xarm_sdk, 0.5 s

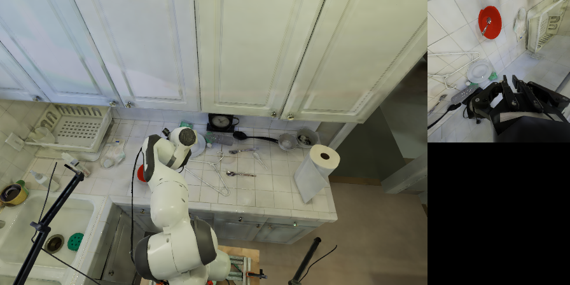R 544 223 340, 49 41 -77, 30 75 59, 17. Camera -102 -74 1291, 56 6 -82, 11 -99 0
arm.set_servo_cartesian([544.3, 223.4, 340.2, 142.6, 14.1, 148.0])
arm.set_gripper_position(173)

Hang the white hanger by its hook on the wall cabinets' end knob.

arm.set_servo_cartesian([558.1, 186.6, 279.8, 151.0, 11.1, 147.0])
arm.set_gripper_position(223)
